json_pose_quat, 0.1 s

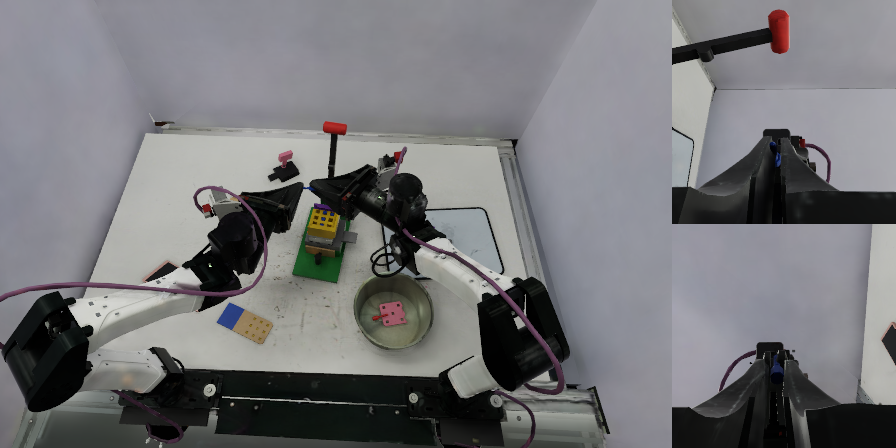R 348 -4 289, 60 80 -2, -2 -1 -100, 8. L 340 44 290, 97 -25 -3, 2 -2 100, 4. Camera -152 -48 935, 54 1 -84, 3 -100 1
{"right": {"position": [0.348, -0.004, 0.289], "rotation": [0.664, -0.678, 0.227, -0.218], "gripper": 0.008}, "left": {"position": [0.340, 0.044, 0.290], "rotation": [0.548, 0.569, 0.434, 0.433], "gripper": 0.004}}

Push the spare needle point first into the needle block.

{"right": {"position": [0.348, -0.004, 0.288], "rotation": [0.662, -0.680, 0.228, -0.217], "gripper": 0.000}, "left": {"gripper": 0.027}}
